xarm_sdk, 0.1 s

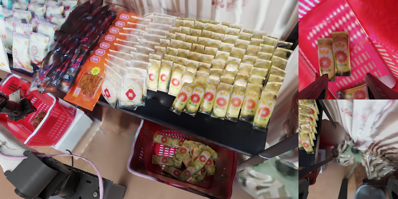R 270 -350 774, 45 1 -89, 1 -100 -1, 90. L 197 797 266, 22 21 -95, 70 -71 0, 43. Camera 62 17 1022, 39 27 -88, 30 -94 -15
right.set_servo_cartesian([270.3, -349.9, 773.9, -179.4, -26.7, 0.5])
right.set_gripper_position(850)
left.set_servo_cartesian([197.4, 797.1, 266.1, 179.8, -17.6, 44.7])
left.set_gripper_position(409)

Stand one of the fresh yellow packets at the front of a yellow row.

right.set_servo_cartesian([270.2, -349.7, 774.0, -179.4, -26.7, 0.5])
left.set_servo_cartesian([181.8, 775.9, 354.0, 179.6, -19.4, 37.3])
left.set_gripper_position(472)
